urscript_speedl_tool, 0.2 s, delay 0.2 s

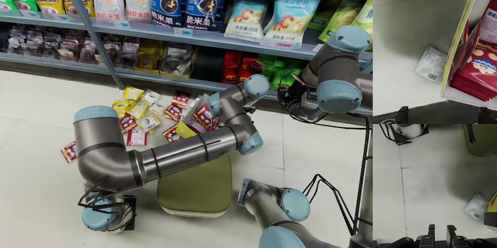R 370 597 387, 2 100 8, -96 0 28, 19. L 210 744 475, 1 94 35, -92 -13 36, 88. Camera 1003, -2 89 46, 100 2 0

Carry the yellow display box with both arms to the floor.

speedl(in_tool([0.031, 0.049, 0.021, -0.05, 0.10, 0.05]), a=5) # right
rq_move(200) # right
speedl(in_tool([0.006, 0.045, -0.008, -0.03, 0.02, 0.07]), a=5) # left
rq_move(0) # left
